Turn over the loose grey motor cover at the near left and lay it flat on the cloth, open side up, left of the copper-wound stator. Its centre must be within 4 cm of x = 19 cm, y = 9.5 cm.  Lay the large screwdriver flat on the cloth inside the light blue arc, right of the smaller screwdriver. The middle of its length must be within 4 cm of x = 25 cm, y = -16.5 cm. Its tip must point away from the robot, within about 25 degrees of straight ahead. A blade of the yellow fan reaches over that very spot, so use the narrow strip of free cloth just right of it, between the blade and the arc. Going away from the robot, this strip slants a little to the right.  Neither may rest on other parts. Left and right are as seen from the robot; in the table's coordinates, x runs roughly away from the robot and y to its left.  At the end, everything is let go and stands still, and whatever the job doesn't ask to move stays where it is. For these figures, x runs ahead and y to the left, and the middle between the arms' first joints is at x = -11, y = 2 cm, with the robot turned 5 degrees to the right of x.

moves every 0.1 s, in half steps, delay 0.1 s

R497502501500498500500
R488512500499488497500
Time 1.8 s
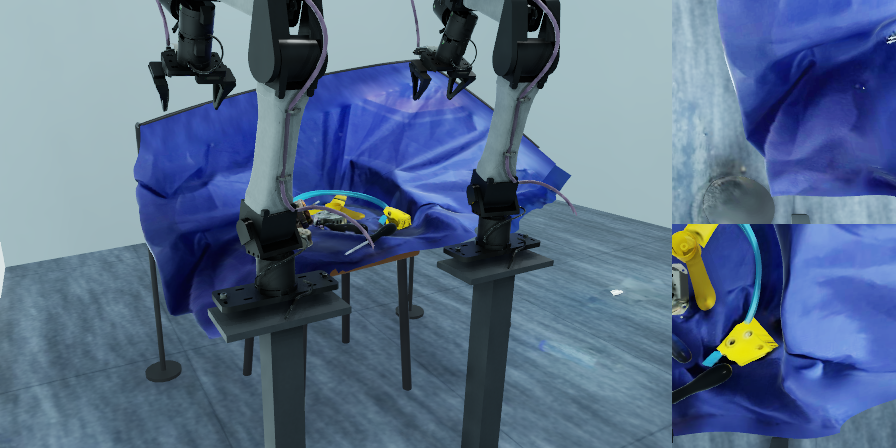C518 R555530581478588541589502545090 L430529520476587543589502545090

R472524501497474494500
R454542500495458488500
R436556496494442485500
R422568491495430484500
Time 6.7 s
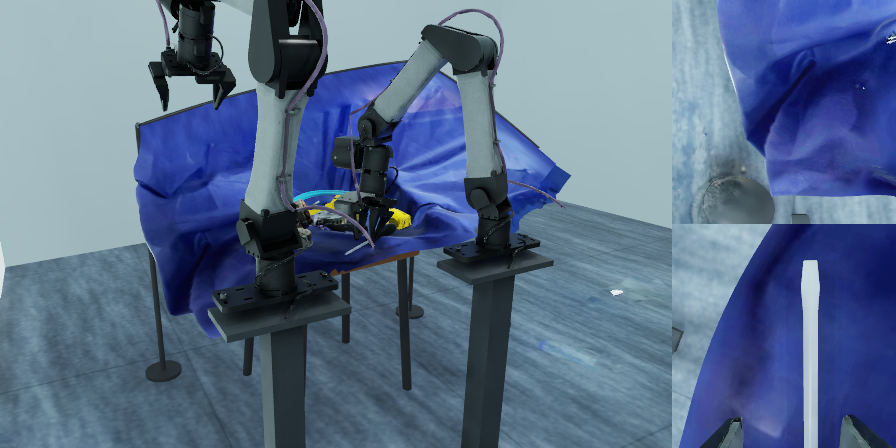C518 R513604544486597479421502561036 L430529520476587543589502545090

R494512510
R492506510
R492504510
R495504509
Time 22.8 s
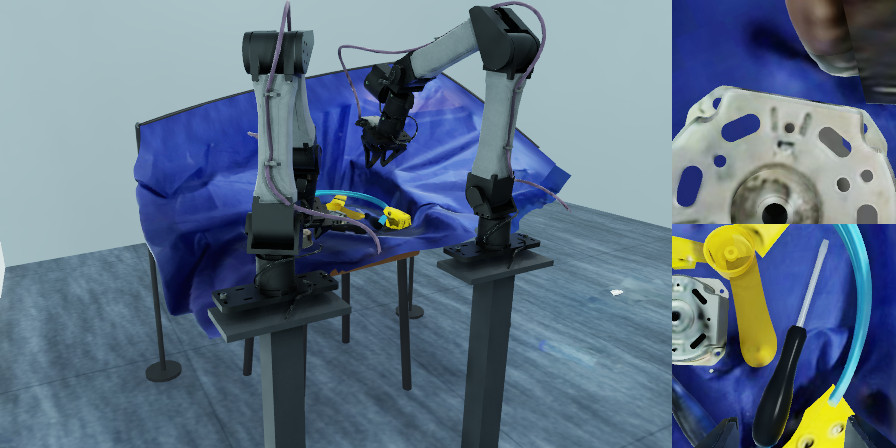C518 R523571588475588539584500554039 L476605551485585551596501527077

L500500500500500500484
L500500500500500500484
L500500500500500500484
R491496491503492506500 L499474486502500492490
R482492483507484516500 L498448471503500486490
R475486479509478521500 L498426458504500480490
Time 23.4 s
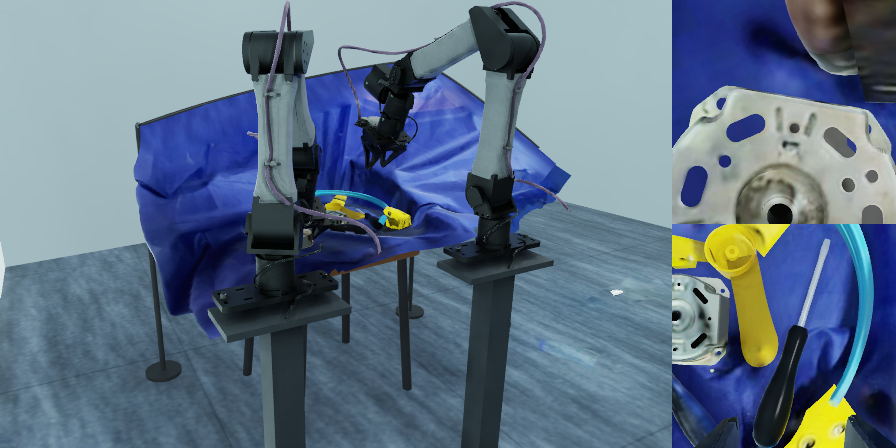C518 R523573586474589538583501555039 L475603550487585551596499527077

R462470477515470531500 L500420454509500468490
R451458477520464538500 L504432452508502456490
R447458473522460542500 L508448449506504448490
R443456471521456544500 L515450449506506444490
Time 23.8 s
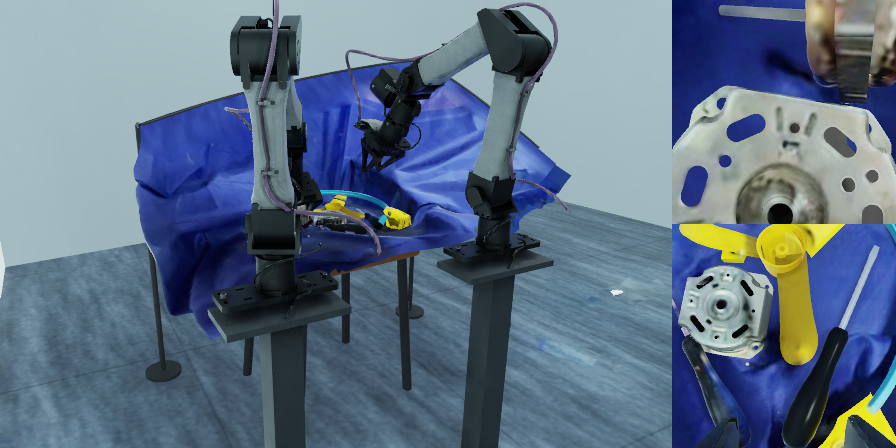C518 R519572581457582537574509567039 L472589546499581558594481529077

R439452473522456547500 L525446455508508440490
R439450473522456547500 L528442458511510440490
R442450472524456548500 L529444473512510438490
R443446471524456548500 L531446485513510436490
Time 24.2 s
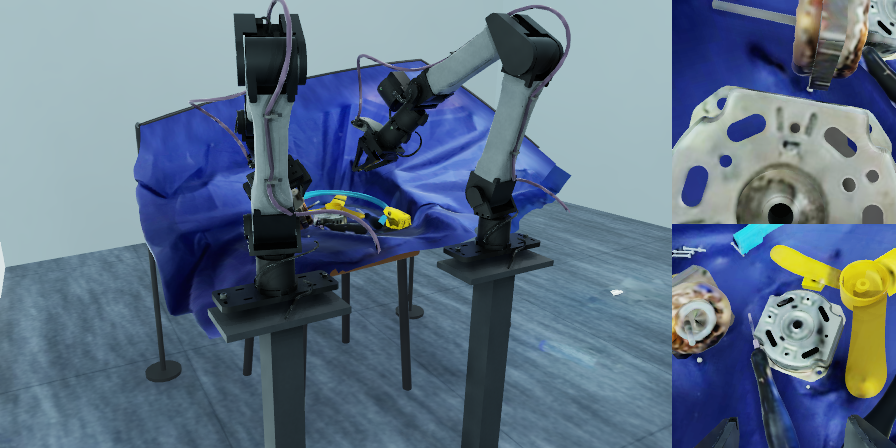C518 R511571576435570530556517581039 L471580542519575563586456527077

R443444471526454549500 L533448507514510434490
R443442471526454549500 L529442525518510435490
R446440470527456550500 L524436543521510434490
R447442468525456550500 L519430552526508437490
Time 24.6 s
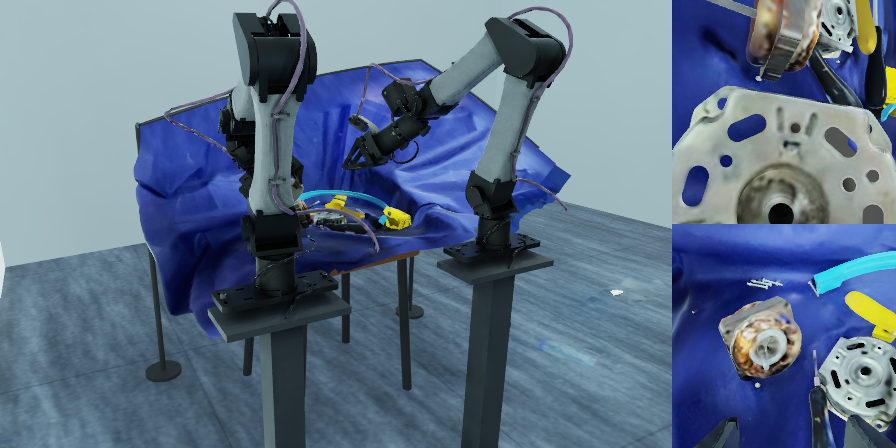C518 R504567570418553519535521591039 L472576543539565565569432526077

R448446466526456549500 L516422554528508438490
R450448466524454548500 L514418553530508439490
R451446464526454549500 L510416556530506439490
R452446459526454549500 L509414553530506439490
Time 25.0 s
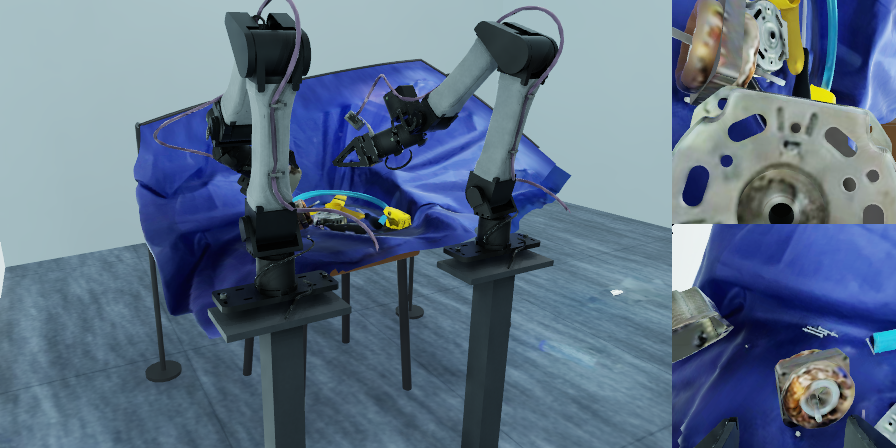C518 R497565566407535506513519597039 L472570550555546570546414521077

R466452467522466539500 L509426537525506455490
R469450469521468537500 L508430532525508459490
R473450474519472536500 L506436526524508461490
R474458472517472532500 L505446524521508462490
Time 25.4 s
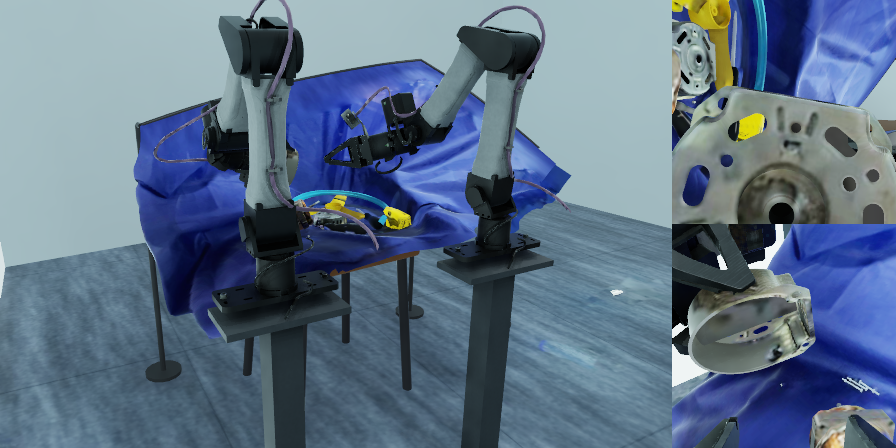C518 R491561562402520492495512599039 L472563557562527574526404513077

R483466477511478525500 L508458511516506472490
R487468479511482522500 L508456507515506476490
R489470483510484519500 L509456505515506481490
R487476482508484518500 L508466507513508480490
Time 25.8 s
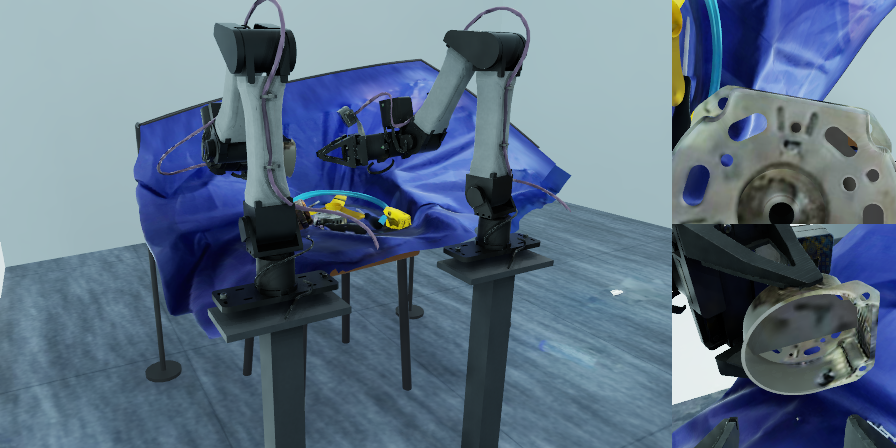C518 R488559559402511484485507599039 L471559561564515575514401508077

R489478483506484517500 L507472504512508479490
R488478484506484517500 L508470502511508481490
R488476484508484518500 L509468500512506482490
R491476491507488516500 L511470497511506488490
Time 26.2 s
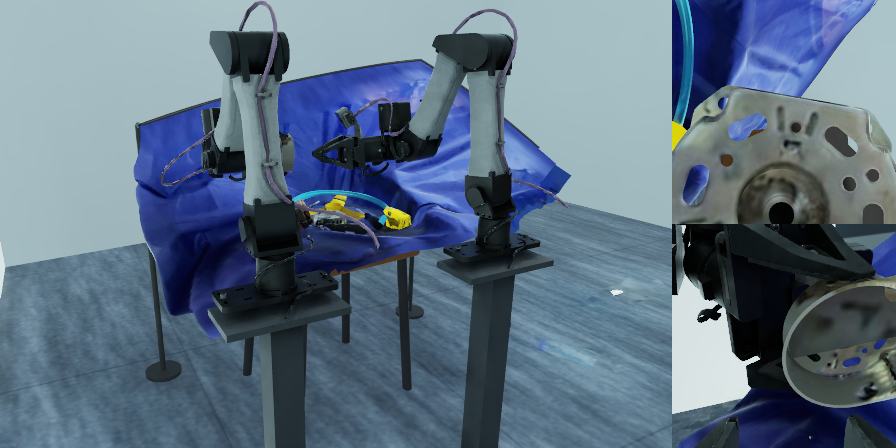C518 R486559557403505477477505597039 L471557563565507575503400506077

R494474494508492511500 L511476492509506491490
R497472498507496508500 L511482488506506497490
R497476501505498507500 L510488487505506498490
R496476503505498507500 L511494488503506499490
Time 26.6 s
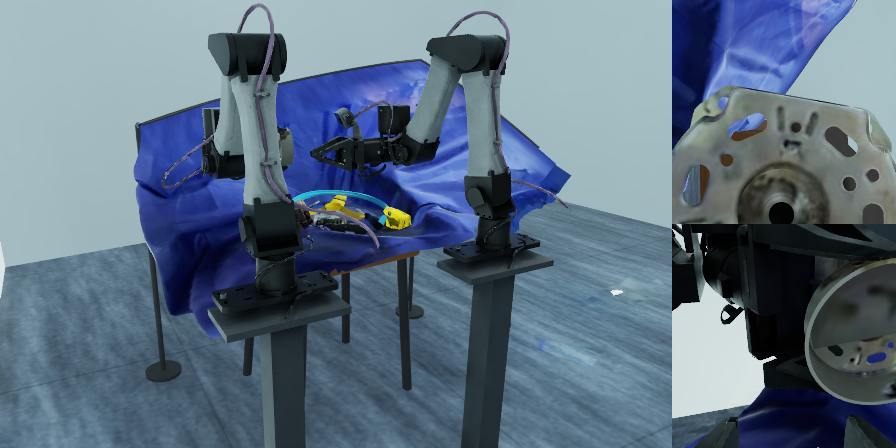C518 R486558556403503475475503597039 L470555564566503575500400504077

R496478503505498507500 L511496488503504499490
R498482503504500505500 L508496490
R499490502 L504496493
R500496500 L501494498
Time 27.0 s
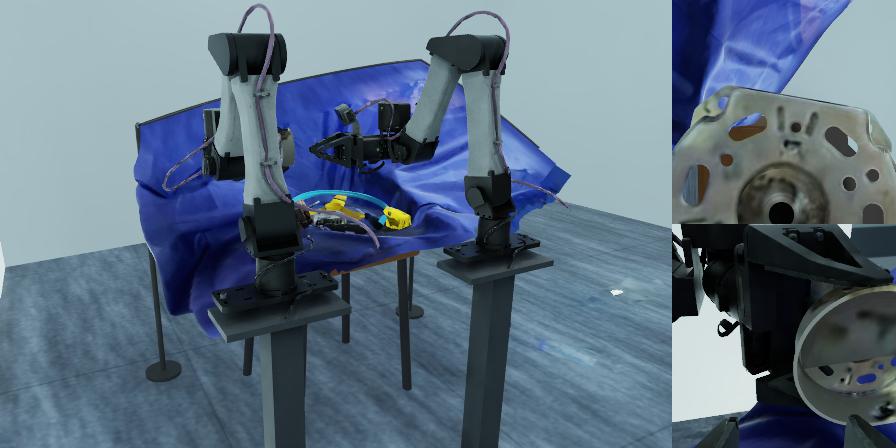C518 R485556556403501474474501597039 L471555563567502574499400503077

L501496498
hold
hold
hold
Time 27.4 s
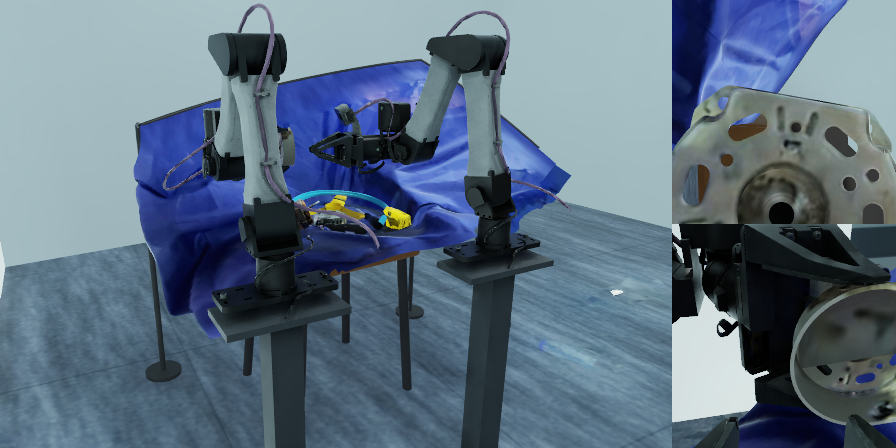C518 R485556556403501474474500597039 L472555562567502574500400503077

hold
hold
hold
hold
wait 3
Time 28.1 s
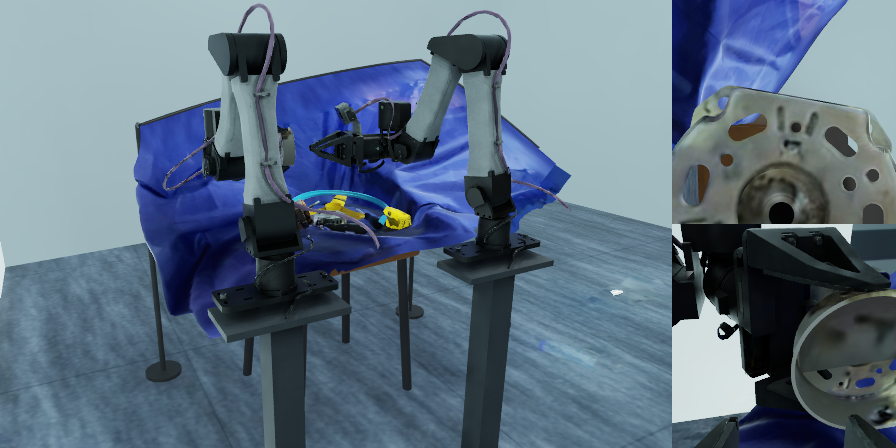C518 R485555556403501474474500597039 L472554562567502574500400502077

hold
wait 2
R485502498
R470502497500498500500
R459502496
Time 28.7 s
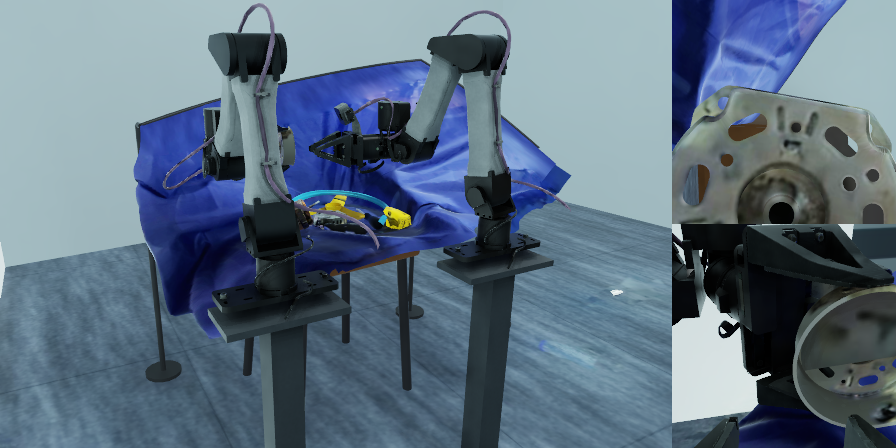C518 R484555554404501472472500596039 L472554562567502574500400502077

R456506501
R468514508
R473516508496504495500
R475514509497504496500
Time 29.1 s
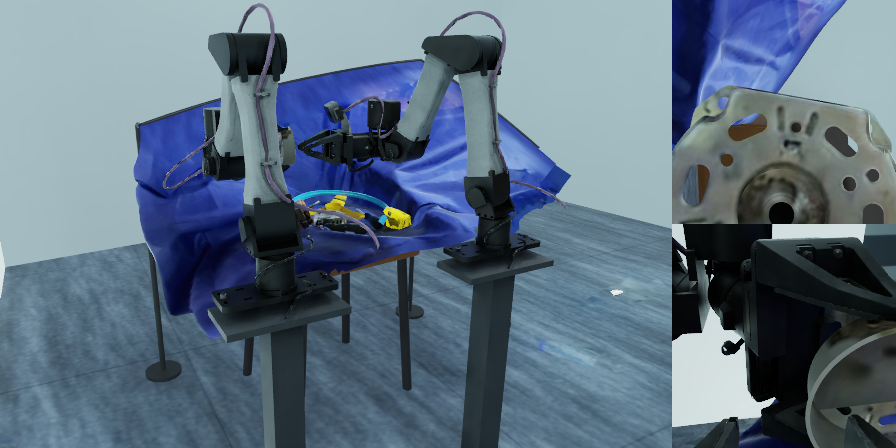C518 R479554553404500471471499596039 L472554562567502574500400502077

R474514506
R480514507
R482516508
R481514510
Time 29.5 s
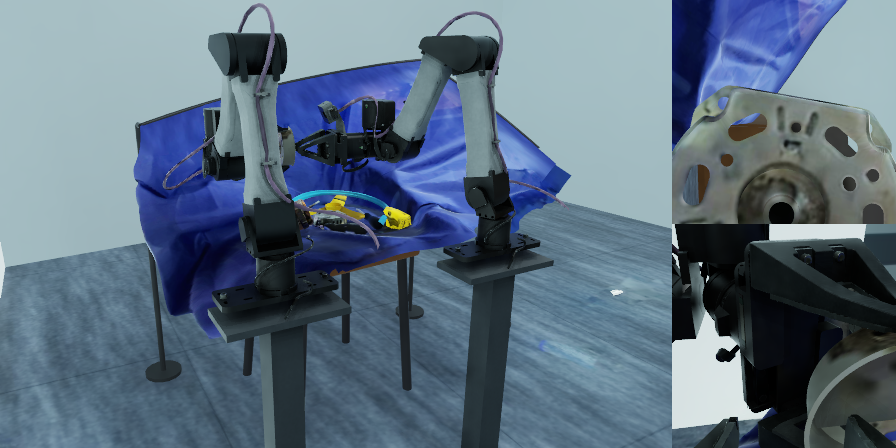C518 R476554552404501471471499596039 L472554562567502574500400503077

R476514507
R476514505
R483514506
R488514509
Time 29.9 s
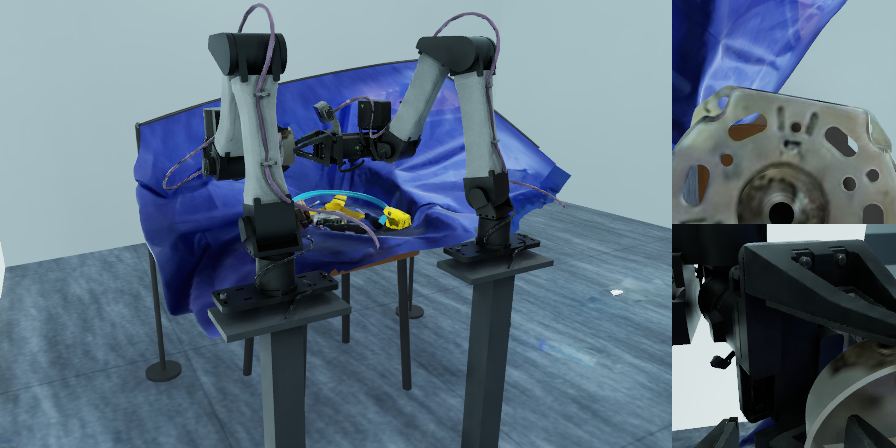C518 R473554552404501471471499596039 L472554562567502574500400503077

R491514511
R494514510
R494514510
R494514510
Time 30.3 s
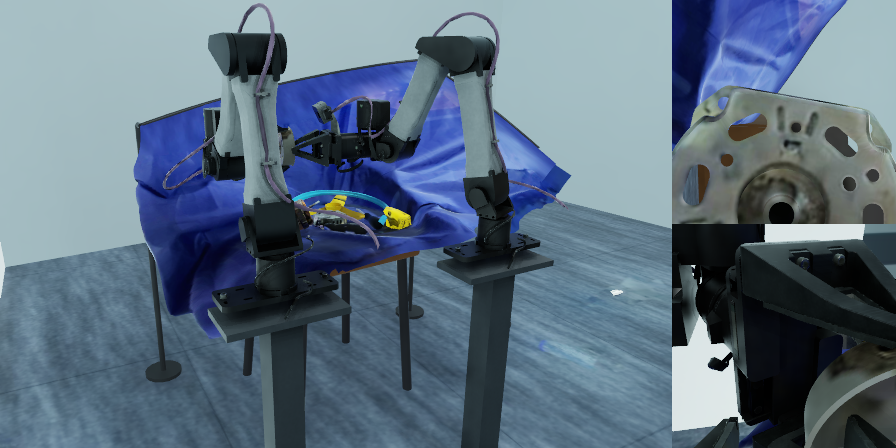C518 R473554552404501471471500596039 L472554562567502574500400503077

R495510509
R497504505
hold
hold
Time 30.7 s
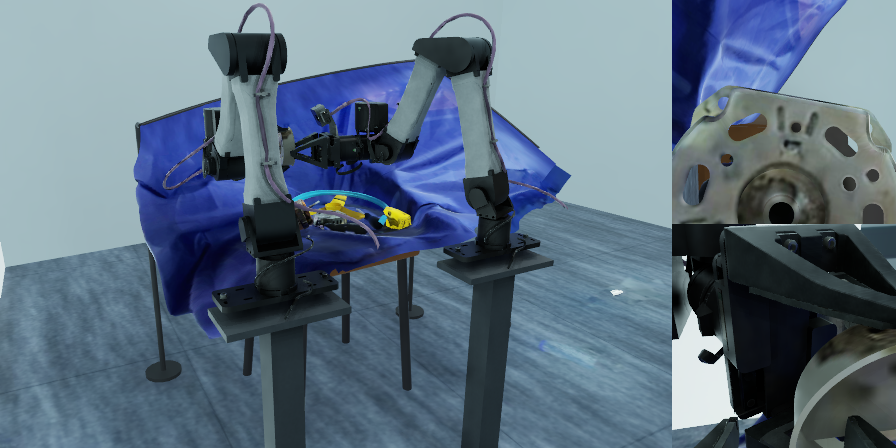C518 R472556553404502472472501596039 L472554562567502574500400502077

hold
hold
R500500500500500500460
R500500500500500500460
R500500500500500500483
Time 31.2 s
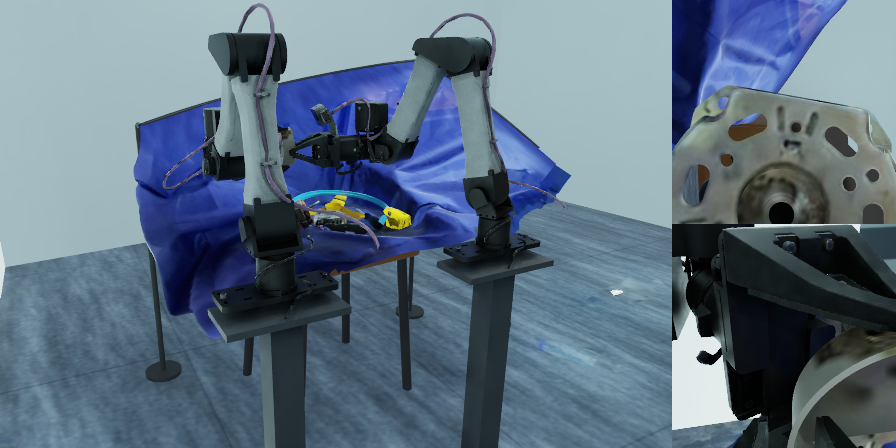C518 R472556553404502473473498596007 L472555562567502574498400504077

R501500498496498500493 L499496502
R502498497494498499493 L499494502507500504490
R501498498494500499493 L500494500507500504490
R501498498494500499493 L500494500507500504514
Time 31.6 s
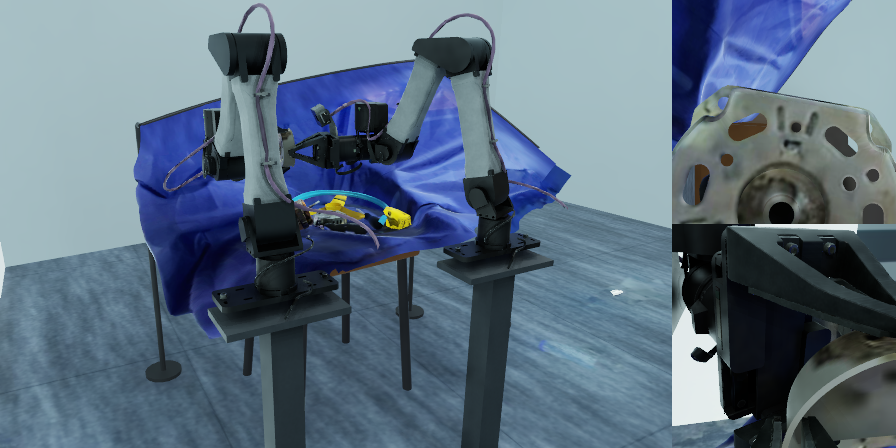C518 R472556553404502473473497596007 L472555562567502574498400505077

R501498498494500499493 L500494500507500504513
L500494500505502503511
hold
L499504502
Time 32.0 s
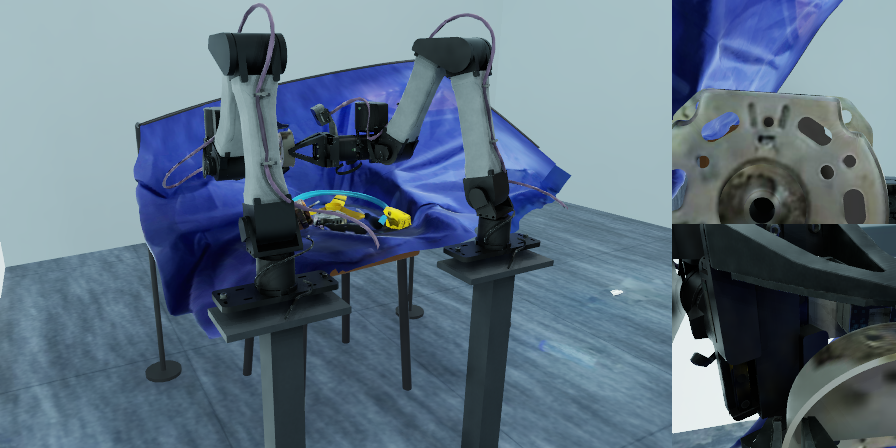C518 R472556554404501474474503596007 L472554562567501574501400500089

L501504503
R513502501 L479504488
R525502505 L457504474
R523516496509500489493 L441486463493496505500
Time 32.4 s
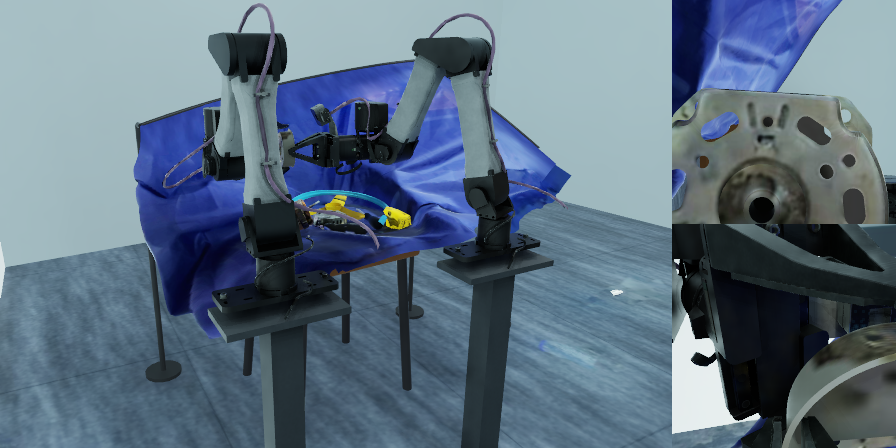C518 R473556553404501472472502596007 L470554561567501574501400500089

R516530488510500478493 L435470457490490510500
R509538480512500470493 L444452453489490517500
R504540480516502468493 L450454454483492518500
R499546477518500464493 L450474454474490513500
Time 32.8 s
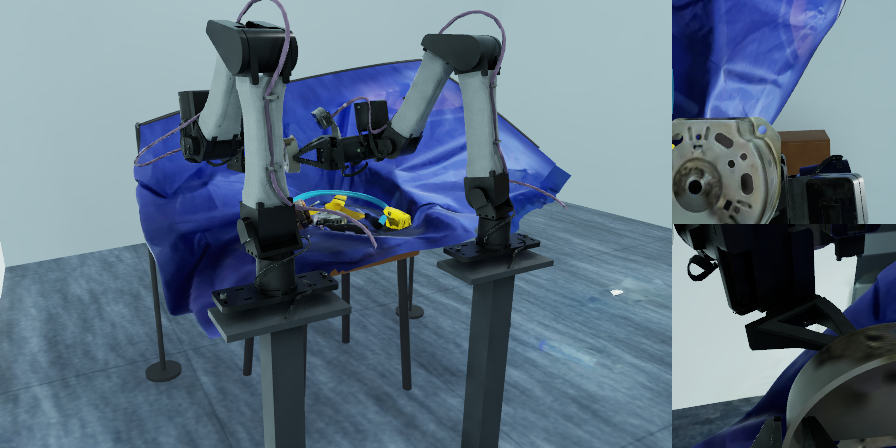C518 R475561551405514472473504596007 L458543556560506580514401497089

R498544478518500464493 L453492449468490508500
R497542480520500463493 L454492443469490506500
R500542479520502463494 L454482438470488509500
R500540479519500465494 L460476436475488509500
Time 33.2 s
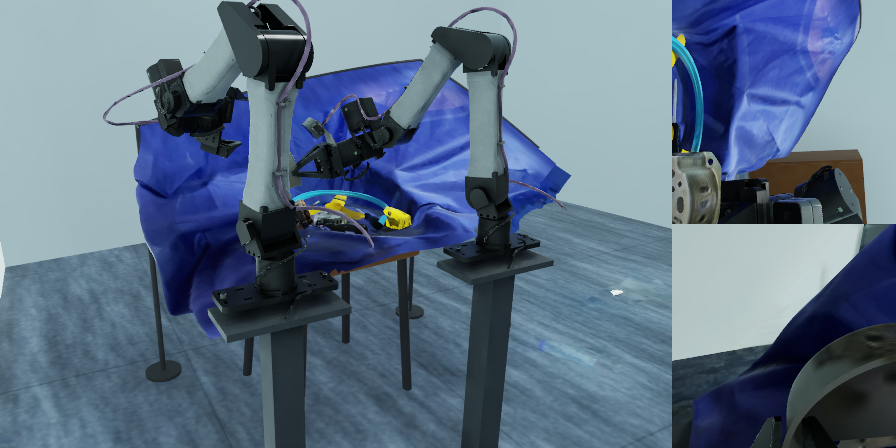C518 R474568547410533473473504596007 L446536551551518584525403505089

R501538482519500465494 L464474437475488509500
R501534487519500465494 L467476436475488509500
R501530487519500465494 L465472439476488507500
R501534487521500459494 L484492455478494499500
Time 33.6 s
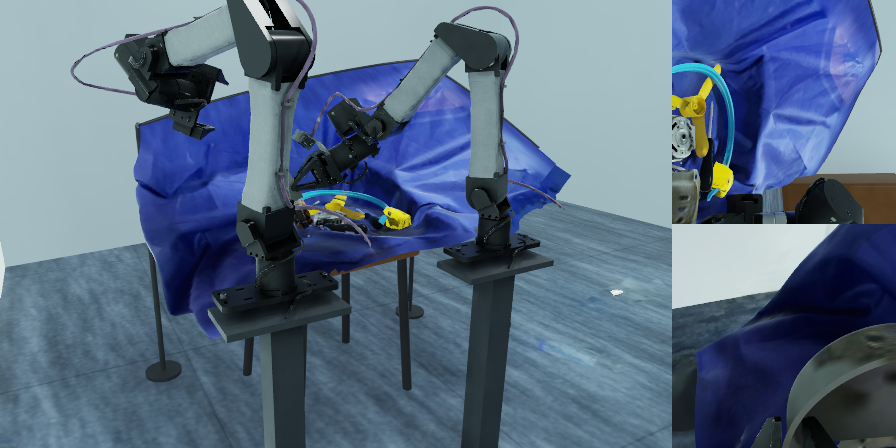C518 R474575543418551475473504596007 L437527543540528587537408513089

R501542487521500454494 L502514471481498489500
R500550488522498448494 L517528482482502483500
R504562489520500443494 L514524487486502483500
R509566489520500440494 L512518491488502484500
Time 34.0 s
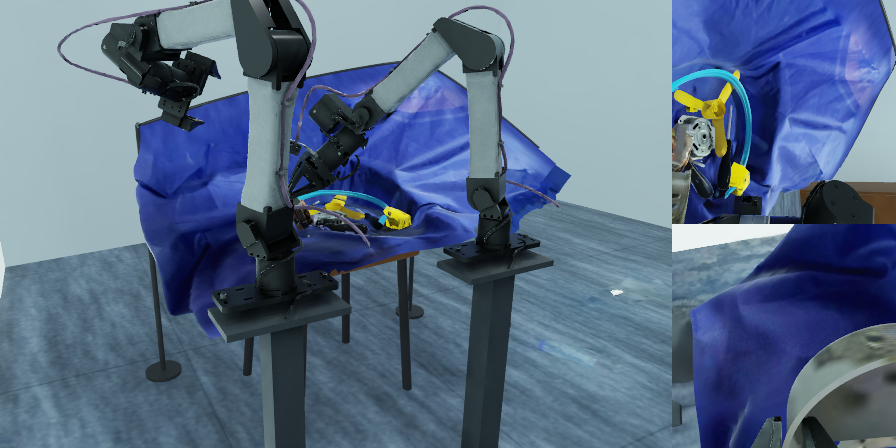C518 R472580540432570479473502596007 L436527540538532587538409517089

R513564489521500438494 L510516494490500485500
R514560492521500438494 L507510495492500489500
R515558490521500438494 L506504497495500493500
R519558490521500438494 L504502497497500494500
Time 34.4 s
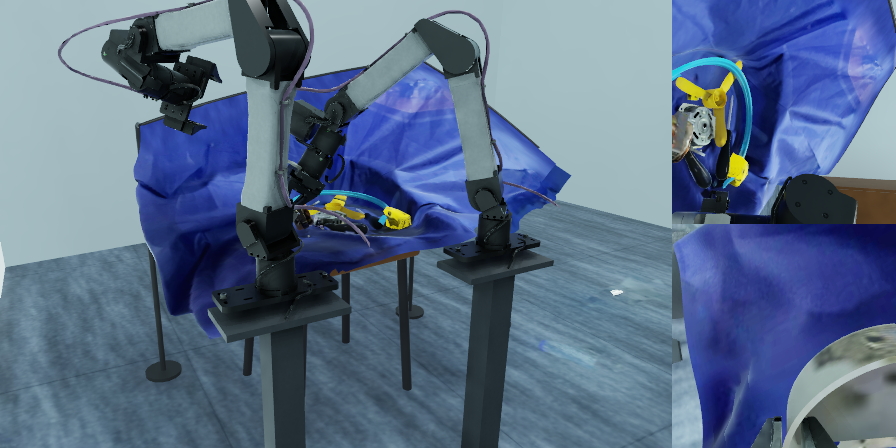C518 R470588537454588486472501596007 L437529540540534585534408520089

R522558489519500437494
R524558490519502437494
R526556489517502436494 L500496500
R530550491516502442494 L499496502
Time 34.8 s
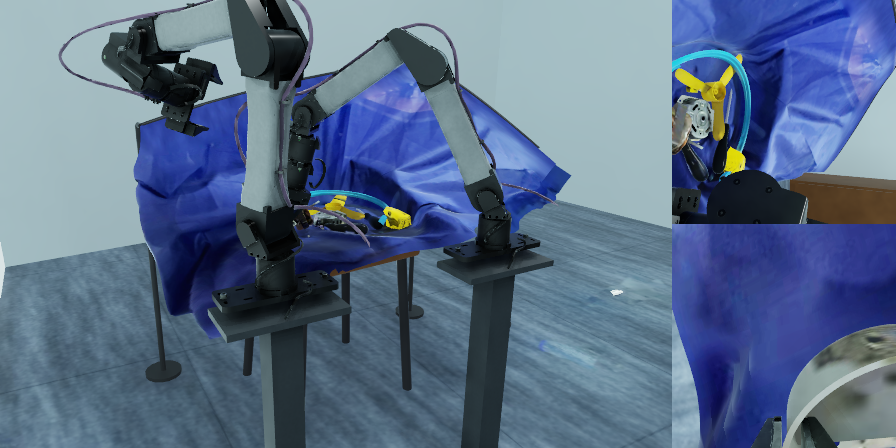C518 R468596534480598494471500596007 L437529540541534585533408521089

R533544493514502450494 L499496502
R535536499509502464494 L500496500
R536530502506502473494
R529520502505500482494
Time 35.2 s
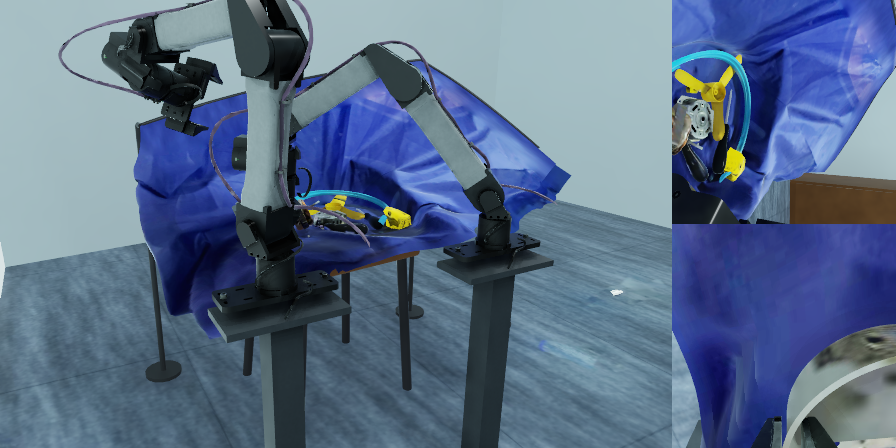C518 R469603533496600498472501596007 L437529540541534585533408521089

R521512503504500489494
R517508503503500490528
R516508500500498491527
R516508500500498491520
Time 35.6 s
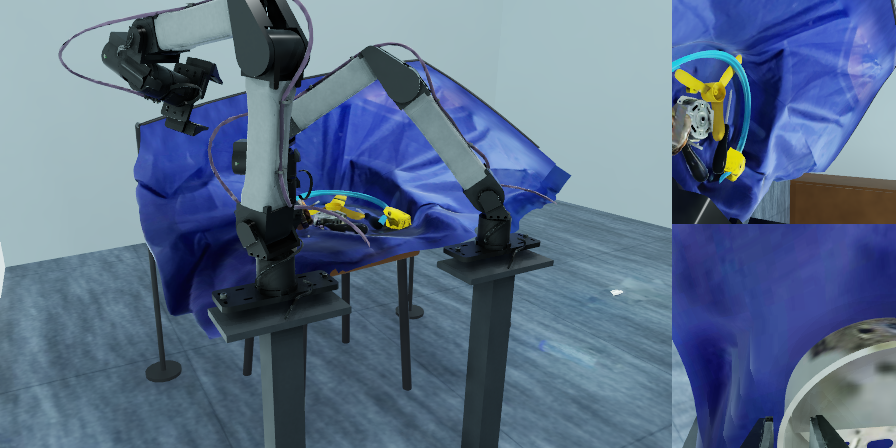C518 R470603534497600499473500596033 L437529540541534585533408521089

R515508497500498491500
R514508499500498491500
R511508497499498493500
R505474498
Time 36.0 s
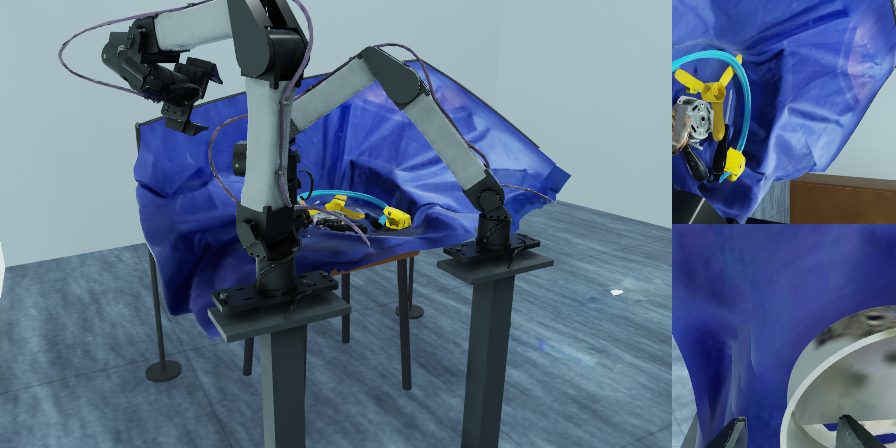C518 R472604534501600499473501596033 L437529540541534585533408521089

R501440498
R498418499
R501426498
R506426497
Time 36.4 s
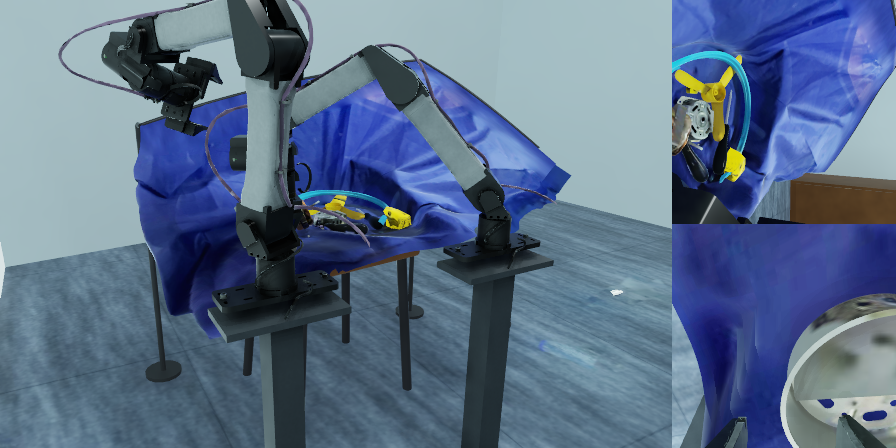C518 R471598534502600499473502596033 L437529540541534585533408521089

R508426498
R503424499
R500428500501500507500
R500434500501500507500
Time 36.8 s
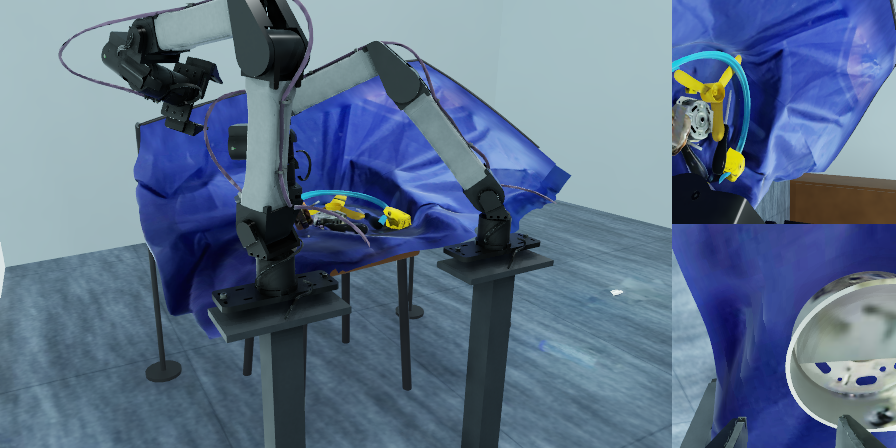C518 R471592534504600499473502596033 L437529540541534585533408521089

R503442499502500505500
R503446499502500505500
R500448500501500507500
R498448499501498507500
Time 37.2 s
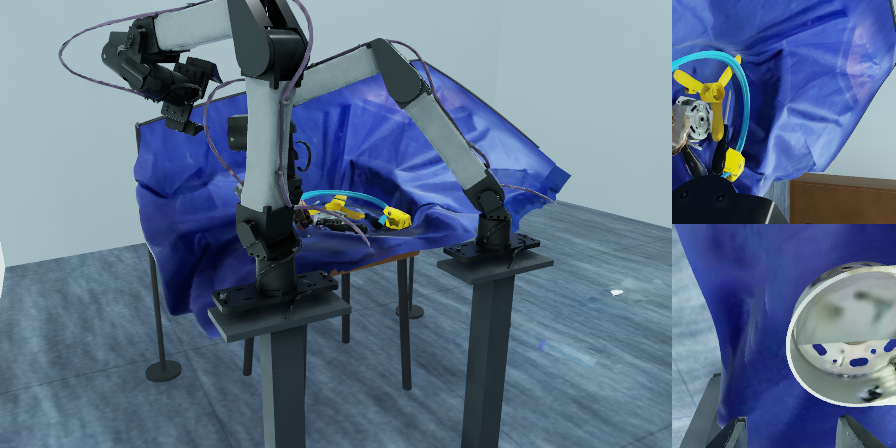C518 R472589534505600499473503596033 L437529540541534585533408521089

R498446499502498508500
R497452501501500510500
R498460499502500508500
R498464499501500507500
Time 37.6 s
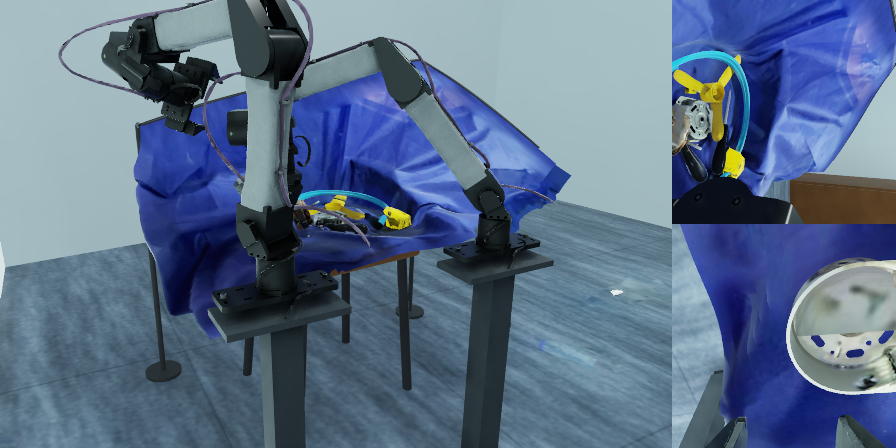C518 R472586534505600499473502596033 L437529540541534585533408521089

R497466501501500507500
R496466500501500510500
R496470500501500510500
R497472501501500507500
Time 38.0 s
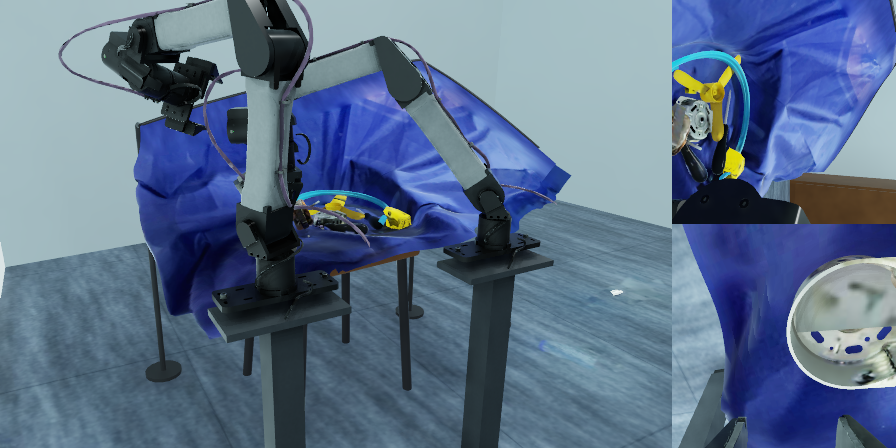C518 R472584534504600499473502596033 L437529540541534585533408521089

R498482499
R500496500
hold
hold
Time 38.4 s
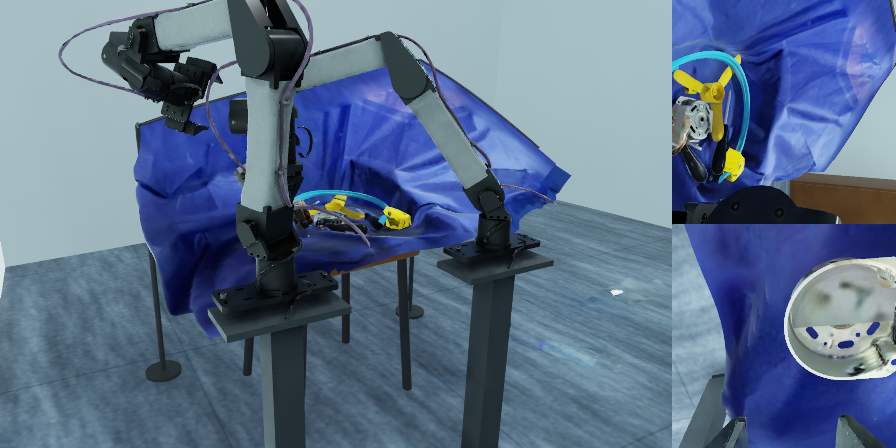C518 R472582534501600500473501596033 L437529540541534585533408521089

hold
hold
hold
hold
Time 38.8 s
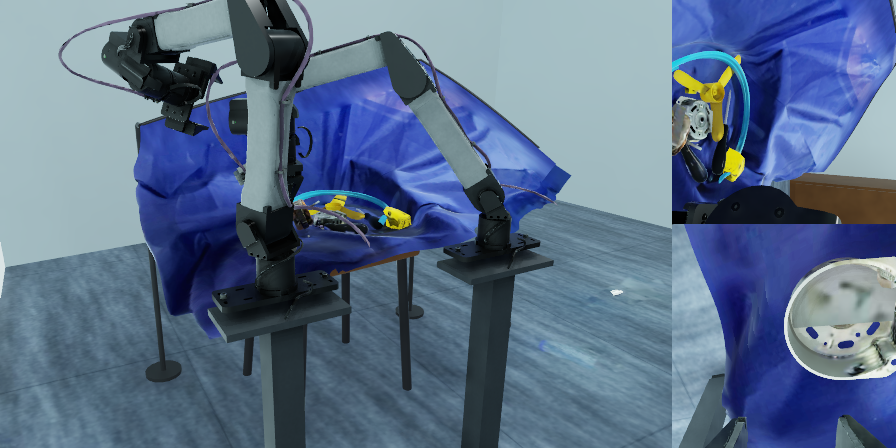C518 R472582534501600500473501596033 L437529540541534585533408521089

hold
hold
hold
hold
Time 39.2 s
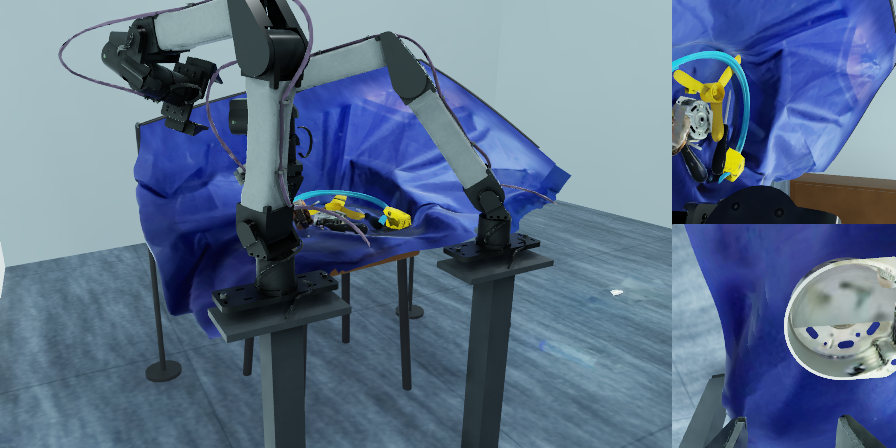C518 R472581534501600500473501596033 L437529540541534585533408521089

hold
hold
hold
hold
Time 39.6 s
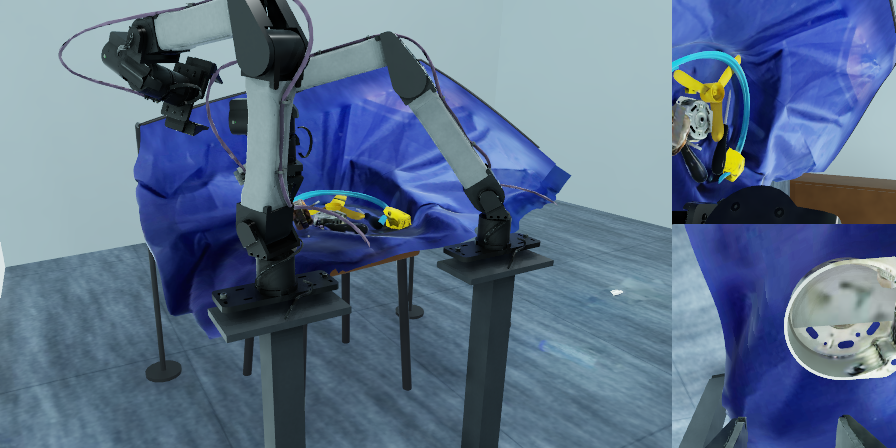C518 R472581534501600500473501596033 L437529540541534585533408521089

done
